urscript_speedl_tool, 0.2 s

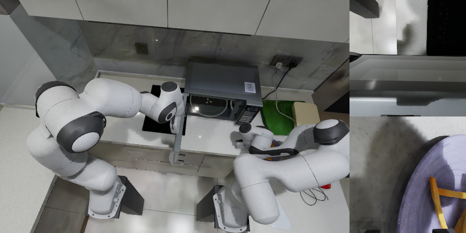R 554 1190 486, 49 87 -5, 87 -49 -6, 39. L 39 898 515, 18 98 -2, 14 0 99, 0. Camera 1225, 2 86 52, 100 -2 0

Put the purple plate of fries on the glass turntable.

speedl(in_tool([0.000, -0.005, 0.014, 0.00, 0.00, 0.00]), a=5) # right
rq_move(128) # right
speedl(in_tool([0.000, 0.000, 0.000, 0.00, 0.00, 0.00]), a=5) # left
rq_move(255) # left
